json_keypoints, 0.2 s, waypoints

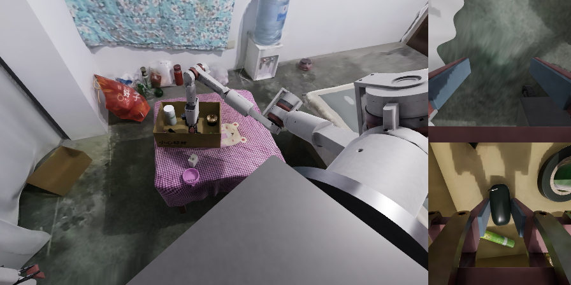R 644 -406 23, 1 1 -100, 63 -78 0, 29. L 536 386 -43, 2 -2 -100, -1 -100 2, 78. Base. Head -42 51. Camera 99 -38 781, 45 -41 -79, -67 -74 0
{"right": {"points": [643.6, -406.9, 142.7, 628.7, -387.0, 22.7, 659.7, -425.5, 22.7]}, "left": {"points": [533.5, 388.1, 77.4, 535.2, 336.7, -41.6, 536.1, 434.8, -43.4]}, "base": [0.0, 0.0, 0.000], "head": [-0.732, 0.893]}

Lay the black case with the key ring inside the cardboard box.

{"right": {"points": [643.0, -407.2, 139.9, 624.5, -382.8, 19.8, 663.4, -431.1, 20.0]}, "left": {"points": [533.4, 388.2, 77.4, 535.3, 336.8, -41.6, 536.0, 434.9, -43.5]}, "head": [-0.730, 0.891]}
